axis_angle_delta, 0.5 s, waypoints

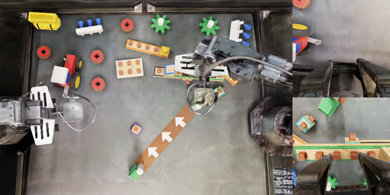R 164 -157 132, 0 -1 -100, 9 100 -1, 45. L 25 272 140, 0 0 -100, -99 -13 0, 45. Camera -6 -8 861, 12 1 -99, 0 -100 -1

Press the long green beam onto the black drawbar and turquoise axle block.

right position: 1.4 -3.8 -1.0; rotation: -0.02 0.02 -1.00 33.7; gripper: 0.0
left position: 0.0 0.0 0.0; gripper: 4.6
